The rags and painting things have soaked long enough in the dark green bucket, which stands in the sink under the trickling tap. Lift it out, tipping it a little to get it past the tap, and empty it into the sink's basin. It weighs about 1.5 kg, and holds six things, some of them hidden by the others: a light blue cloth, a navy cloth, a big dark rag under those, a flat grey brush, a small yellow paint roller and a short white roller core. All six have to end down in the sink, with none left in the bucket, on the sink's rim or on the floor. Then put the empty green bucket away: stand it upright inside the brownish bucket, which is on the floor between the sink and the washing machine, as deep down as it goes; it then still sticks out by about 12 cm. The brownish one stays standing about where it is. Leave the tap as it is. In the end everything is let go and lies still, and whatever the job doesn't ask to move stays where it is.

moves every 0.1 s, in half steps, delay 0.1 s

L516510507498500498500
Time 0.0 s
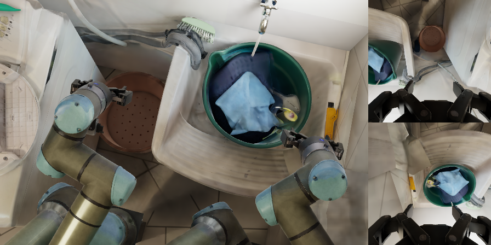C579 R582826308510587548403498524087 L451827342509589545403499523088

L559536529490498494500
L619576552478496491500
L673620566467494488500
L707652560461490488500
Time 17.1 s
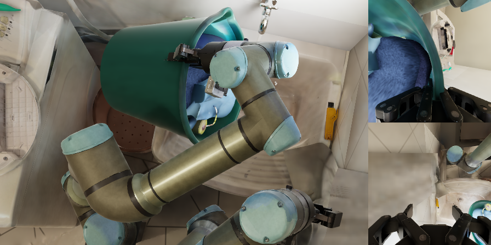C579 R562758259540591509412536530087 L493796352424560525439421508006

L495506530503514530495
L499512530505514530495
L501514528505514530495
L503516524507512528495
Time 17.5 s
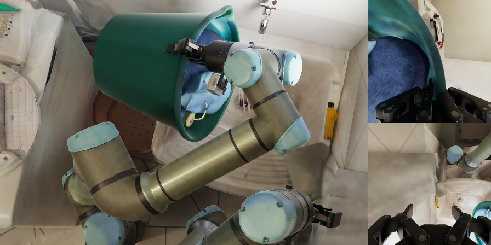C579 R562758259540591509412536530087 L493797358418546533454412509006

L505520518507512530495
L509524512511512529495
L512526505514512531495
L516522497513510527495
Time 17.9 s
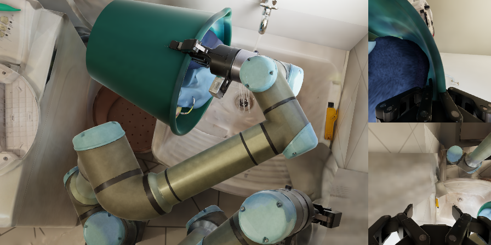C579 R562758259540591509412536530087 L494801361414530542470405506006

L520520491513508527495
L521514487511508523495
L523512485511508523494
L523508483511506522494
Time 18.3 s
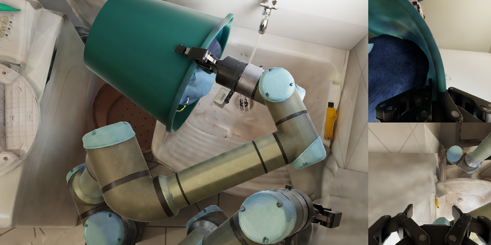C579 R562758259540591509412536530087 L498804359413513548484401498006

L523506481511506522494
L521506479509504520494
L521504479507504518494
L513502485505502512494
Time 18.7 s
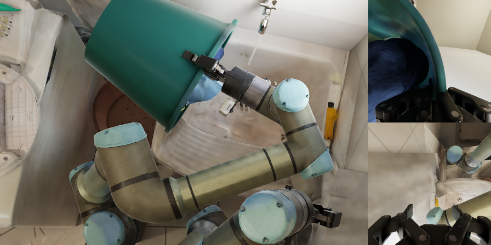C579 R562758259540591509412536530087 L502805356414500552494401491006

L511502487505504512494
L509502486505502512494
L513502483507502514494
L513502483505502514494
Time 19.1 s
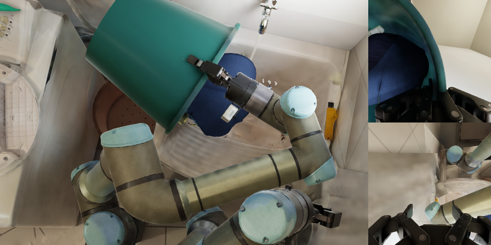C579 R562758259540591509412536530087 L505806354416494553499401487006

L510502490502502510494
L508502490502502510494
L508502490504500508494
L509502488504502510494
